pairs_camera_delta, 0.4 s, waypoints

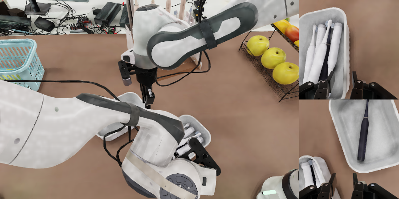R -12 15 763, -2 77 64, -26 -62 74, 33. L 118 233 690, 19 17 97, 58 78 -25, 39. Camera 769, 0 -59 -80

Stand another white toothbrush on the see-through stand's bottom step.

R: position x=+72 y=+6 z=-5 rotation rx=-9.1 ry=-9.9 rz=-1.6 grip=+1 | L: position x=+1 y=+3 z=+15 rotation rx=+1.0 ry=+1.0 rz=-1.4 grip=+1
